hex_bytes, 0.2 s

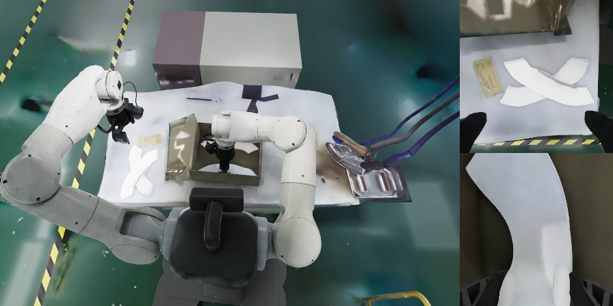R -12 1121 508, -2 97 -25, 9 26 96, 49. L -357 856 531, 0 100 0, -5 0 -100, 82. Camera 1150, 0 89 46, 100 0 0

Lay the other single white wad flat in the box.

8127EF830826821820980800800800800800800000
